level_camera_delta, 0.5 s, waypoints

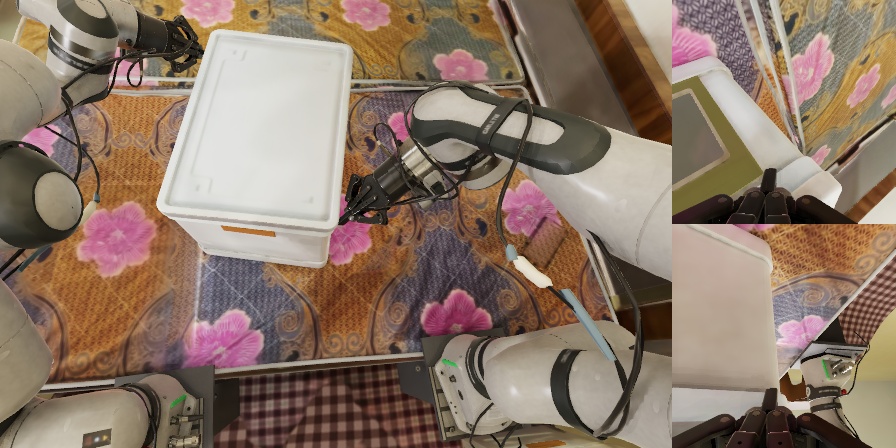R 57 638 266, -66 65 -38, 42 -10 -90, 0. L -291 639 719, 66 65 38, 14 -60 79, 0. Camera 925, 6 93 37, 100 -7 0

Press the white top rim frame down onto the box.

R532482497500500500501 L467481502500500500501
